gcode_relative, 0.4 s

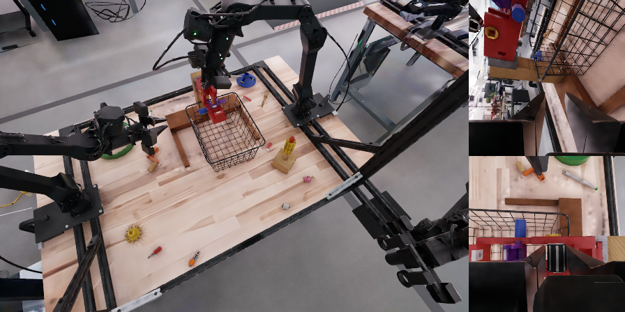R 106 -77 257, 12 38 -92, 99 -4 12, 19. L 103 97 151, 27 -89 -36, -36 26 -90, 20. Camera -445 102 774, 44 -23 -87, -46 -89 1

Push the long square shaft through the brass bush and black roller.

T1 G91 G1 X0.0 Y0.0 Z0.0 A0.0 B0.0 C0.0 S0.0
T2 G91 G1 X8.8 Y25.3 Z-15.3 A1.5 B12.8 C11.1 S18.6
